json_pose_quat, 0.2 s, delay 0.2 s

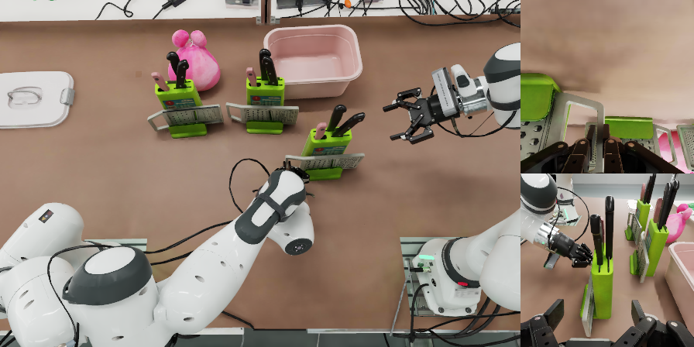R 366 -326 244, -6 83 -56, 100 7 0, 84. L 310 -52 66, 82 1 -58, -1 100 -1, 10. Camera -45 29 1035, 32 1 -95, -1 -100 -1
{"right": {"position": [0.366, -0.326, 0.244], "rotation": [0.343, -0.605, -0.644, -0.319], "gripper": 0.084}, "left": {"position": [0.310, -0.052, 0.066], "rotation": [0.460, -0.008, 0.888, 0.000], "gripper": 0.010}}

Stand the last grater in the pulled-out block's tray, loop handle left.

{"left": {"position": [0.311, -0.055, 0.066], "rotation": [0.461, -0.009, 0.887, -0.001], "gripper": 0.004}}
